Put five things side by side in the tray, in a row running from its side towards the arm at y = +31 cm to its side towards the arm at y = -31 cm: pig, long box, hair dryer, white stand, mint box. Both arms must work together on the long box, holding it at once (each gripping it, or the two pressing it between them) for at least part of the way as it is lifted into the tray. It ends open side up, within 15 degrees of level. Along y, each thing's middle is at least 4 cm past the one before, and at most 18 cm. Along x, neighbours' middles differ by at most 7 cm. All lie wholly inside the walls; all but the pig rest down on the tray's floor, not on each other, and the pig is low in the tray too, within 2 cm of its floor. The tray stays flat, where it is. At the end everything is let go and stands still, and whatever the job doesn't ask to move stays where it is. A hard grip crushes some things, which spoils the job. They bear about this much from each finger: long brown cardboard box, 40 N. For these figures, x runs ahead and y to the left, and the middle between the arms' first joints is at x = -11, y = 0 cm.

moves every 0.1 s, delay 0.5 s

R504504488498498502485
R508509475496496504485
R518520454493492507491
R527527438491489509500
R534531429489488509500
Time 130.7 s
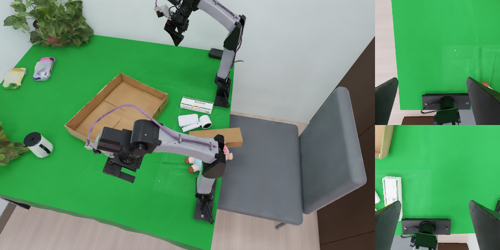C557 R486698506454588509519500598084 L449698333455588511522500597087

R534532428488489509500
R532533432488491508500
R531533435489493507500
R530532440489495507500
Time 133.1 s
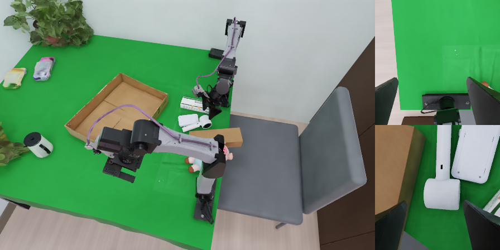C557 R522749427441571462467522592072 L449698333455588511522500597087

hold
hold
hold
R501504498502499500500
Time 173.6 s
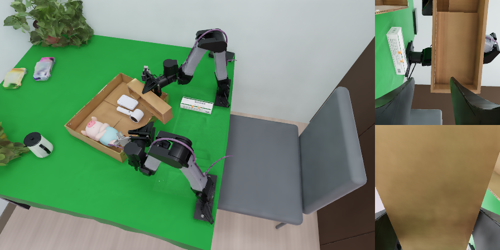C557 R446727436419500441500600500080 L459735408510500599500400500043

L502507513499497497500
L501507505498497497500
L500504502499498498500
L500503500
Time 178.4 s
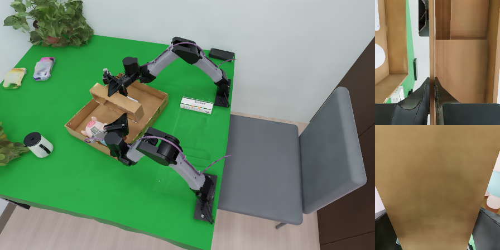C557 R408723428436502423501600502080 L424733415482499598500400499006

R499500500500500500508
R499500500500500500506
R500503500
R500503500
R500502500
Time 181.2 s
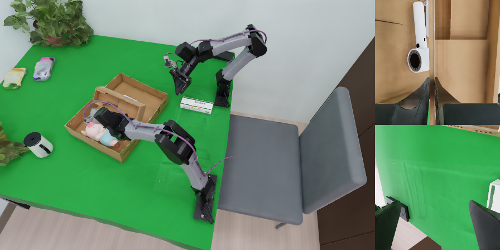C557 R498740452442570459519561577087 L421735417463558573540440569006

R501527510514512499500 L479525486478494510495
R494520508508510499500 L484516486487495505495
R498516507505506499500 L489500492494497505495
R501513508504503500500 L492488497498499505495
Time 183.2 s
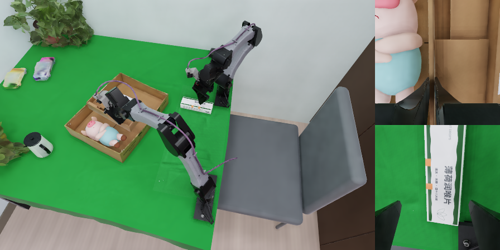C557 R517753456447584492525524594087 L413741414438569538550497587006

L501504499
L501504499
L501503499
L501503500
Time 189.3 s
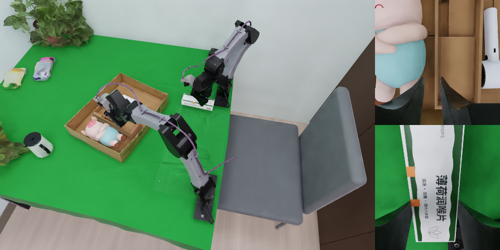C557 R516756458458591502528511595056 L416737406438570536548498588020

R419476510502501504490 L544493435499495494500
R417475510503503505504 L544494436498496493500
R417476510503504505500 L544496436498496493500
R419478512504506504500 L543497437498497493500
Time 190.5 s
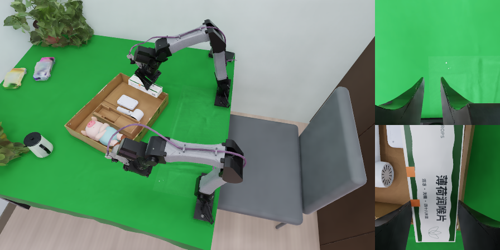C557 R442741469454588512545512589056 L456729336455589510518498598020

R493487499501502505500 L507502503501504500500
R493487499501502505500 L506502503501503500500
R493487499501502504500 L506502503
R493487500501502504490 L506503503
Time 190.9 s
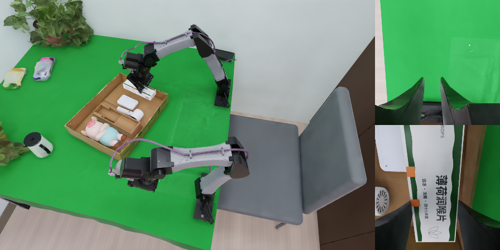C557 R438750470460591515547506588056 L460729326458590507518501598020

R494489499500502504504 L504502502
R498495499 L502501501
R500497498
R500497498500500501490
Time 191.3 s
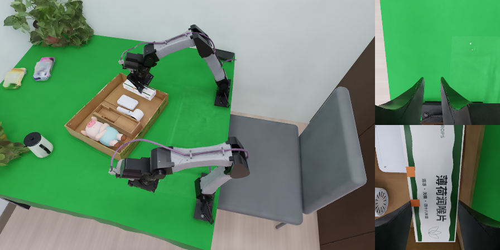C557 R437748471459590516547506588056 L461729327458590508521501598020

R500497498
R500497498500500501504
R500497499
R500497500
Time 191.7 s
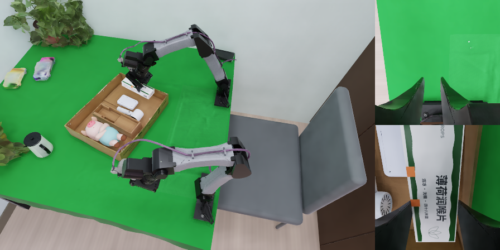C557 R437747471458589517549507587056 L462730327458590509521500598020

R500498500
R500498500
R500498500500500500490
R500498500500500500504
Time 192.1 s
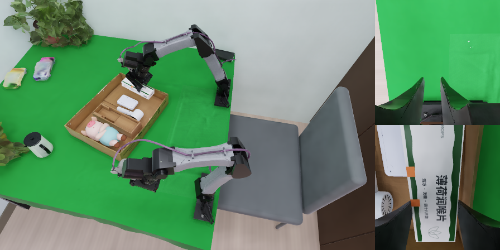C557 R437747470458589517549507587056 L462730327458590509521500598020

R500498500
R500498500
R500498500500500500490
R500498500500500500504
R500498500
hold
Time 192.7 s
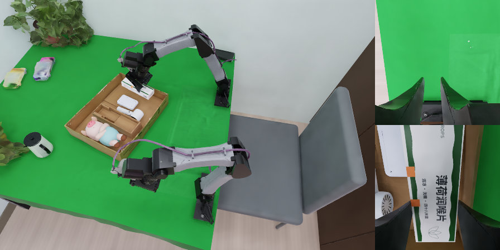C557 R436747470458589517549507587056 L462730327458590509521500598020

R500499500500500500490
hold
R500506500500500499504
R499512500500500498500
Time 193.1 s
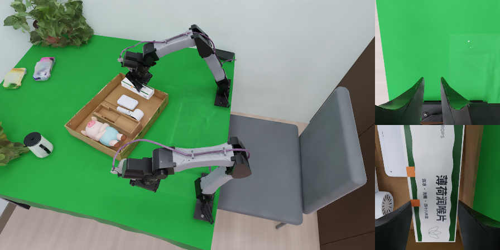C557 R436747470458589517549507587056 L462730327458590509521500598020

R499525500501500495500
R498538500501500492500
R498549500501500490500
R499557500501500489500
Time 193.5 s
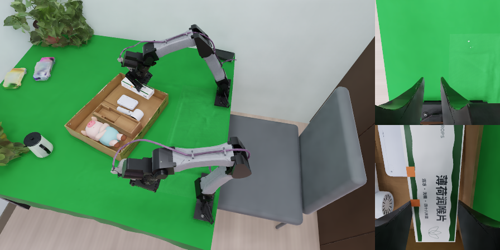C557 R436747470458589517549507587056 L462730327458590509521500598020

R500549500501500490500
R502540501501500492500
R503531501501500494490
R502525501501500495490
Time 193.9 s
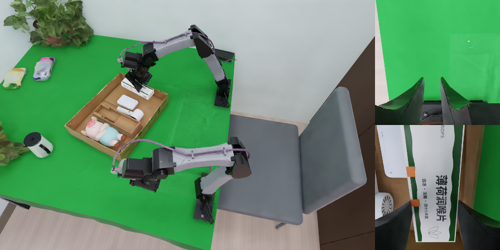C557 R436752470461590518549504587056 L462730327458590509521500598020

R504523501501500494504
R504523501501500494500
R504523501501500495500
R504522501501500495500
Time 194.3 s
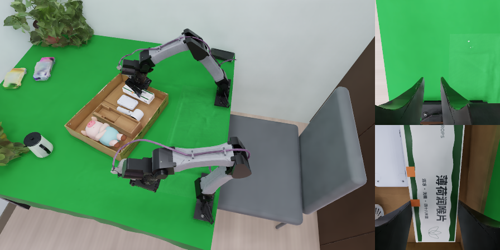C557 R435758470464591518549502587056 L462730327458590509521500598020

R504519501500500496500
R503513501500500497490
R503507500500500498504
R504505501
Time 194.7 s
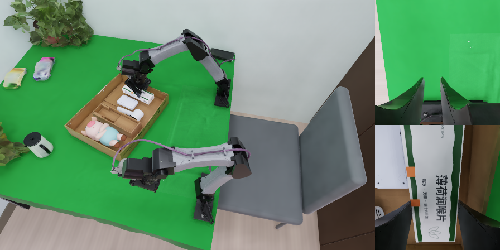C557 R435760470465592518549501587056 L462730327458590509521500598020

R503504501
R503503500
R503503500500500499490
R502503500
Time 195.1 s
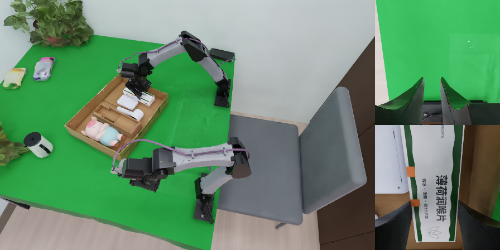C557 R435763470467592519550500587056 L462730327458590509521500598020

R502502500500500499504
hold
hold
R500500500500500500514
R500500500500500500509
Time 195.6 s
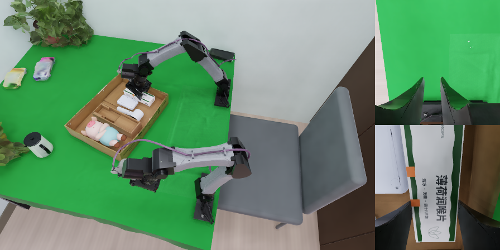C557 R436764470468593519550499587056 L462730327458590509521500598020

R500500500500500500505
hold
hold
hold
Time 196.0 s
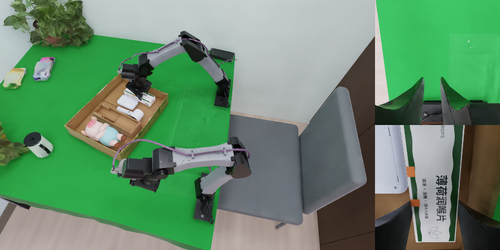C557 R436764470468593519550499587063 L462730327458590509521500598020

hold
hold
hold
R499482500499500504500
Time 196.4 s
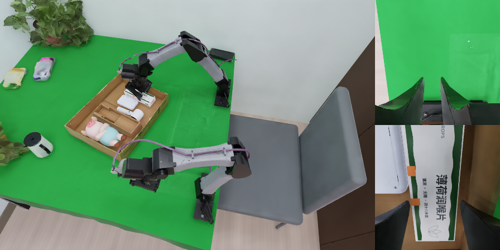C557 R436764470468593519550499587065 L462730327458590509521500598020

R499465500498500508500
R507448502498499510500
R514432504498498512500
R529431511497494511500
R541439517497490508500
R555458528499487503500
R561470536500485499500
R565478538501483497500
R564480537502482497500
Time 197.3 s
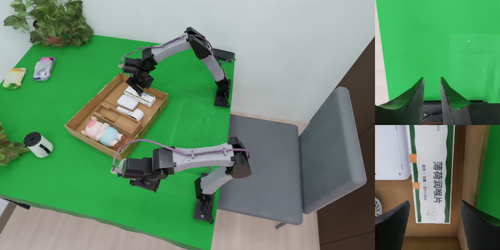C557 R440750471460590517548505587065 L462730327458590509521500598020

R563480536502481498500
R562480535502480499500
R545479532503483501500
R528478527504486503500
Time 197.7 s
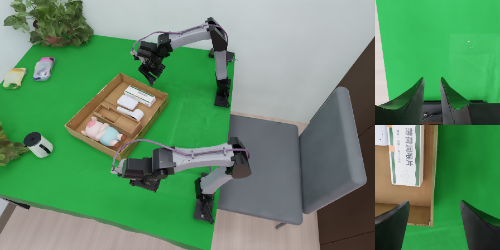C557 R462740484461591512539504592065 L462730327458590509521500598020

R512484515503489503500
R505489506501492503500
R501490500500494504500
R501490499500496504500
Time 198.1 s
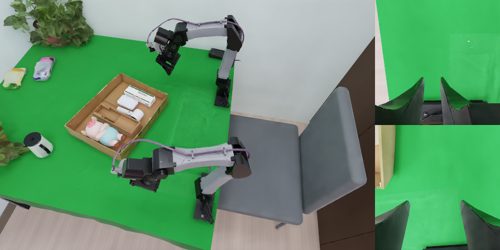C557 R480734496463592511528500596065 L462730327458590509521500598020

R501490499500497504500
R501490499500498504500
R501492500499499503500
R500495500
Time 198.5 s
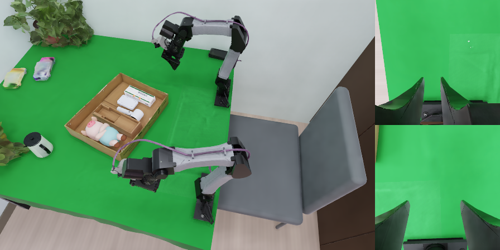C557 R482733499463592510523498597065 L462730327458590509521500598020

R500498500
R499498500
R499498500
R499498500
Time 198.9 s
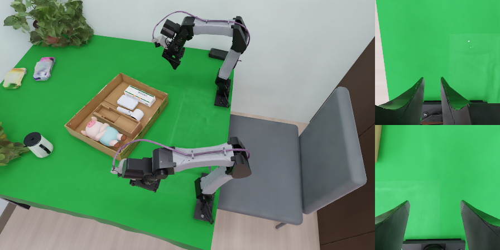C557 R483731499460591509521499598065 L462730327458590509521500598020

R499498501
R499498500
R499498500
R499498500
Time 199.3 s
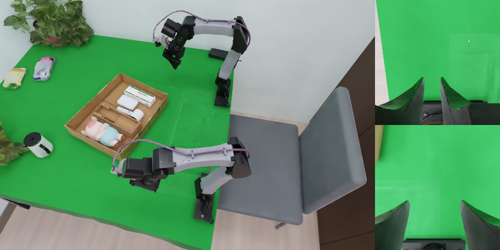C557 R483731499460591508520500598065 L462730327458590509521500598020

R499498500
hold
hold
hold
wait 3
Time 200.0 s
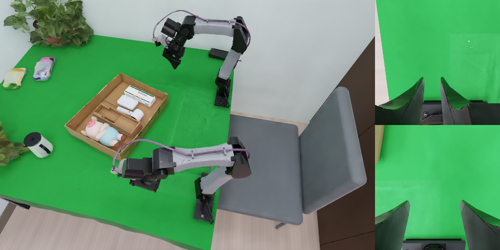C557 R483731499459591509520500598065 L462730327458590509521500598020

hold
hold
hold
hold
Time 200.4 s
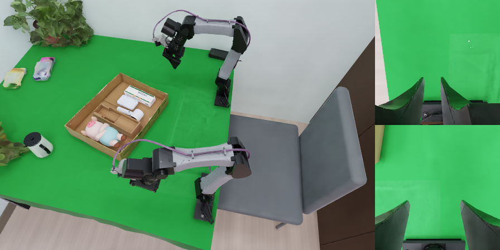C557 R483731499459591509520500598065 L462730327458590509521500598020

hold
hold
hold
hold
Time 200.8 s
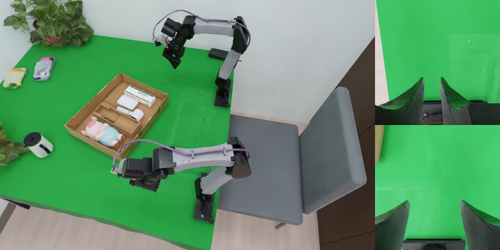C557 R483731499459591509520500598065 L462730327458590509521500598020

done
